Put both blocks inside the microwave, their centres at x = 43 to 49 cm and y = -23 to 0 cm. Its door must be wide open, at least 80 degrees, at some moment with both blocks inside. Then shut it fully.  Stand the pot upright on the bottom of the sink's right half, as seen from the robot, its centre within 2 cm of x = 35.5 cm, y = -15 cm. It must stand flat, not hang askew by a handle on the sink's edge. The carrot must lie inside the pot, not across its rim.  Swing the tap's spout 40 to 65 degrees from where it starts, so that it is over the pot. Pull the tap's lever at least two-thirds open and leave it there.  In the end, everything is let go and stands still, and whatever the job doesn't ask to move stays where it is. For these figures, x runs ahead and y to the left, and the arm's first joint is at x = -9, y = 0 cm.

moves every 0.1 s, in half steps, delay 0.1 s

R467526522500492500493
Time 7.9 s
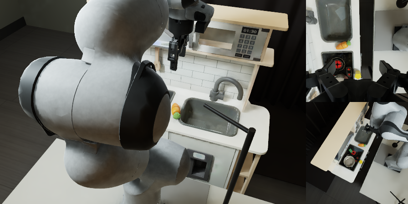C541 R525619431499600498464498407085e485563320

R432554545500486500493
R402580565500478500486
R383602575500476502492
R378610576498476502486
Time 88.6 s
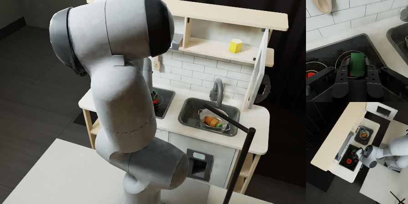C541 R505678469548571552574499433025e487555357

R491466473
R493474471
R493474473
R496470479
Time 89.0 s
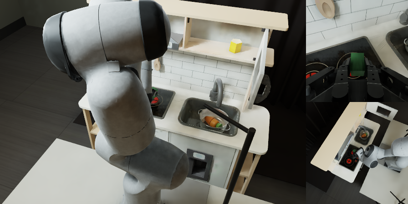C541 R504677467547572551575498434025e486555354

R499464490508502497490
R504462500510502497490
R505466507508502497490
R505476509506500497490
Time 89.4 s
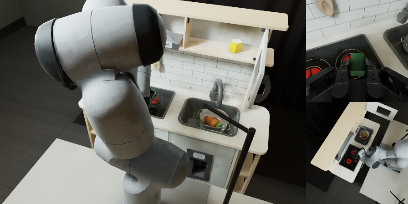C541 R503675464548571552575499434025e484556349

R503490506
hold
R500506502
R500506502
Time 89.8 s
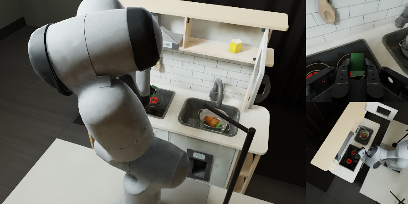C541 R504673465549569554575499433025e483556347

R498506504
R498506504
R498506504
R498506504
R498506504
R498506504
R498506504
R500506504
R500502504
R502500504
R501498506
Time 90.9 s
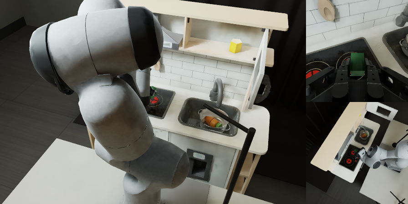C541 R504674464548570553575499434025e483556347

R501496506
R501496506
R501498506
R502498504
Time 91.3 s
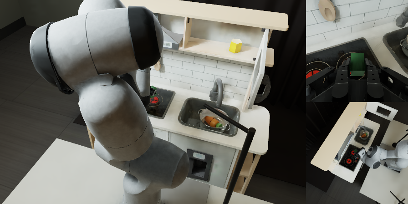C541 R504673465548569554575499434025e483556347

hold
hold
R504500498
hold
hold
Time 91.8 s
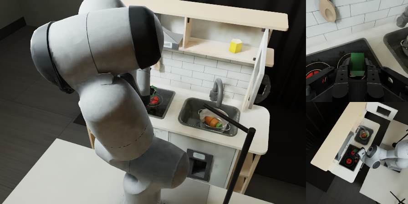C541 R504673465548569554575499434025e483556348

hold
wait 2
R510452485
R520406470502500498490
R527356455
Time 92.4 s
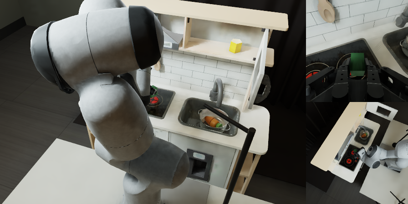C541 R505671465549571552574498433025e483557343

R527324437509498495490
R527314423513496495490
R526322414513496495490
R543344420510494499490
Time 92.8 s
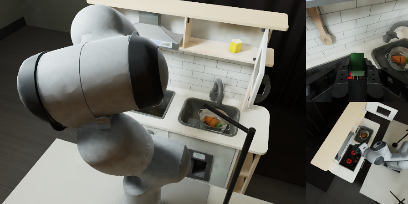C541 R511649462552568552573497432025e485561325

R558366430508494503490
R583390447505494505490
R599408463504494504490
R613420481504492504490e533526462
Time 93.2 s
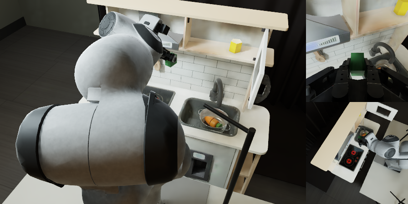C541 R524627455554563555573497432025e490570306

R627420495504492504490e532508488
R625432513504492500490
R617446530504492500490
R596476557502492500490
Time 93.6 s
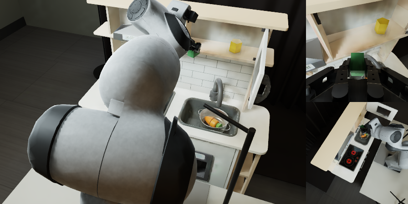C541 R543615453554563556573499431025e493571304

R581500580500492500490
R572518595500492500490
R569524603498492500490
R556526587500494500490
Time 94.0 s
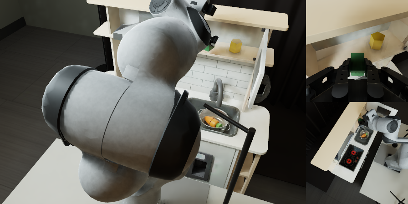C541 R556615461553563556573499432025e496564315

R544522572
R530520552504496502490
R520516539506496503490
R511506523508496503490
